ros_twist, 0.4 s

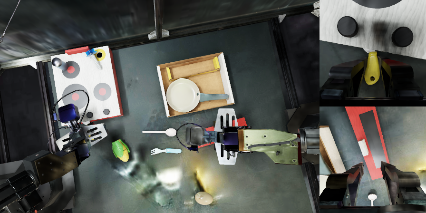R 60 -122 85, 0 0 -100, -98 20 0, 27. L 157 294 15, 33 7 -94, 18 -98 0, 17. Camera 131 54 767, 7 -2 -100, -19 -98 0

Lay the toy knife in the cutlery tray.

right_twist: {linear: {x: 0.000, y: 0.000, z: 0.000}, angular: {x: 0.00, y: 0.00, z: 0.00}}
right_gripper: {position: 0.026}
left_twist: {linear: {x: -0.098, y: -0.019, z: 0.022}, angular: {x: 0.00, y: 0.00, z: 0.01}}
left_gripper: {position: 0.000}
